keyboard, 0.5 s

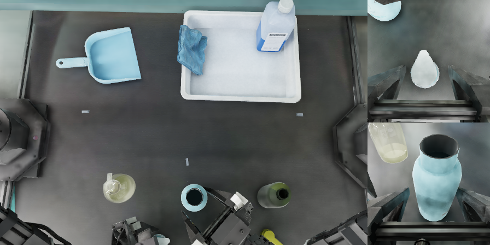R 21 733 17, -67 41 62, 67 -1 74, 64. L -62 779 -74, 57 79 21, 33 1 -94, 59. Camera 803, -1 97 26, 100 1 0

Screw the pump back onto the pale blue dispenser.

R> x25 L> x34
